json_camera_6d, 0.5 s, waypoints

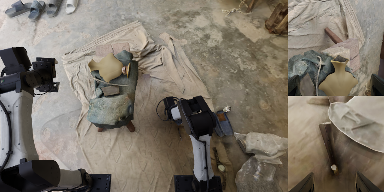R 222 122 1038, 39 9 92, 65 68 -34, 48. L -363 -95 675, 0 -28 96, 6 -96 -28, 82. Camera 1031, 0 -41 -91
{"right": {"position": [0.222, 0.122, 1.038], "rotation": [0.654, -0.728, -0.207, 0.648, 0.680, -0.344], "gripper": 0.048}, "left": {"position": [-0.363, -0.095, 0.675], "rotation": [-0.998, -0.059, -0.020, 0.062, -0.957, -0.283], "gripper": 0.082}}

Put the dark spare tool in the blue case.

{"right": {"position": [0.234, 0.121, 1.072], "rotation": [0.657, -0.725, -0.205, 0.652, 0.684, -0.328], "gripper": 0.048}, "left": {"position": [-0.363, -0.094, 0.675], "rotation": [-0.998, -0.060, -0.020, 0.063, -0.957, -0.283], "gripper": 0.082}}
